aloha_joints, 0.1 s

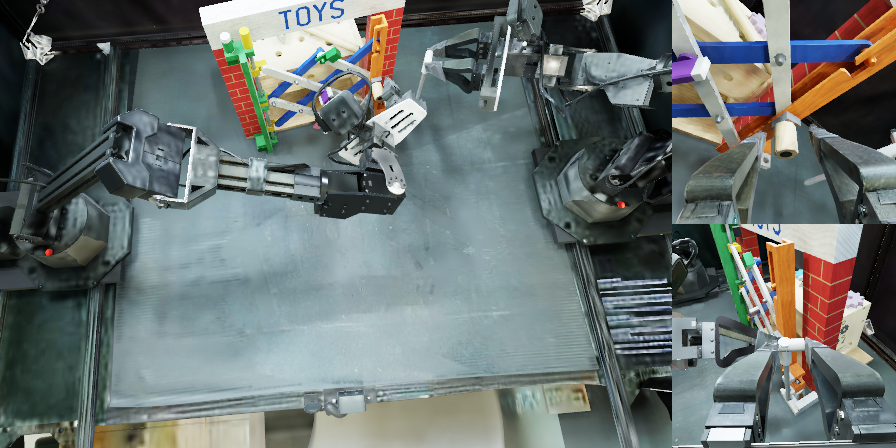R joints -46 -29 68 -44 -39 36, 170 -167 214, 33 93 -16, 94 -34 -5, 21. L joints -5 48 -30 -104 -89 25, 163 -88 150, 97 -6 -25, 14 -69 71, 35. Camera -290 14 818, 32 -2 -95, -8 -100 -1
[-0.086, 0.844, -0.520, -1.818, -1.546, 0.440, 0.58, -0.801, -0.499, 1.185, -0.768, -0.673, 0.636, 0.36]

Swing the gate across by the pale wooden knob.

[-0.092, 0.839, -0.512, -1.817, -1.544, 0.438, 0.60, -0.801, -0.499, 1.185, -0.768, -0.673, 0.636, 0.17]
